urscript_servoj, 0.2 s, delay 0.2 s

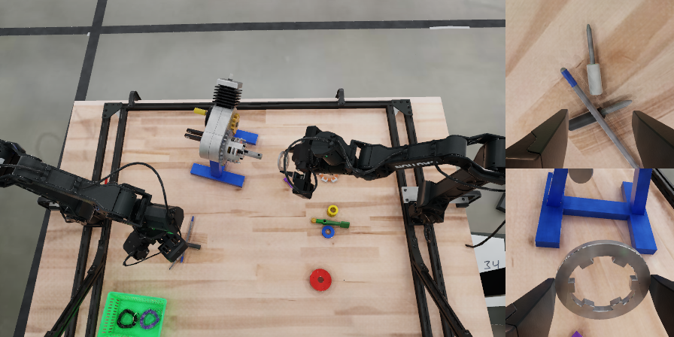R joints -16 86 37 12 4 -8, 124 -86 124, 29 76 -58, 96 -25 14, 57. L joints -13 75 37 -36 10 117, -86 231 71, -22 -23 -95, 64 70 -32, 39. Camera -276 -16 1053, 38 2 -92, 0 -100 -3
servoj([-0.2799, 1.4967, 0.6456, 0.2088, 0.0655, -0.1409]) # right
rq_move(73) # right
servoj([-0.2244, 1.3145, 0.6379, -0.6198, 0.1727, 2.0422]) # left
rq_move(132) # left

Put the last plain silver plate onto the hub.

servoj([-0.2564, 1.8123, 0.5672, 1.0991, 0.0157, 0.0024]) # right
rq_move(108) # right
